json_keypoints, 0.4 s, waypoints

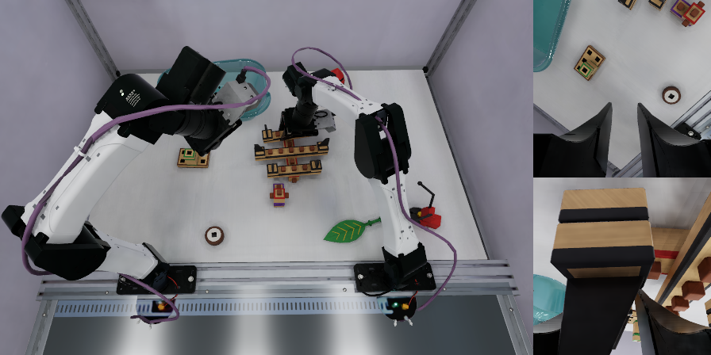R 432 -36 56, 12 15 -98, -99 -9 -13, 31. L 227 130 317, 47 -31 -83, -79 -57 -24, 25. Camera -165 17 872, 48 0 -88, -1 -100 -1
{"right": {"points": [417.9, -53.2, 173.5, 457.3, -33.4, 59.0, 406.7, -37.9, 52.3]}, "left": {"points": [170.4, 167.0, 416.5, 209.6, 117.5, 311.9, 245.2, 143.1, 322.9]}}

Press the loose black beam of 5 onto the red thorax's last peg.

{"right": {"points": [429.6, -67.6, 151.9, 437.6, -38.2, 34.3, 400.2, -42.6, 36.8]}, "left": {"points": [170.6, 166.8, 416.3, 209.6, 117.3, 311.7, 245.4, 143.1, 322.8]}}
